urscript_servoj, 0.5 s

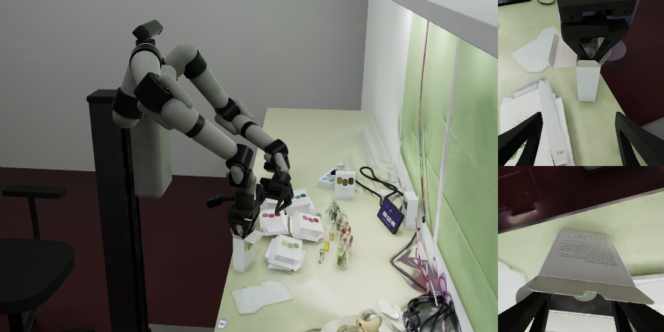R joints -69 65 -92 -96 -49 -37 -37, 318 -282 106, -2 0 -100, 24 97 0, 50. L joints -32 18 -56 -85 12 3 -59, 376 -166 138, -32 -82 -47, -93 37 0, 64. Camera 471 -1756 857, -9 94 -34, 100 9 0
servoj([-1.1962, 1.1344, -1.6044, -1.6787, -0.8552, -0.6481, -0.6526]) # right
rq_move(112) # right
servoj([-0.5632, 0.3158, -0.9852, -1.4812, 0.2171, 0.0574, -1.0260]) # left
rq_move(73) # left

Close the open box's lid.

servoj([-1.2058, 1.1109, -1.5940, -1.6659, -0.9824, -0.7245, -0.5751]) # right
rq_move(132) # right
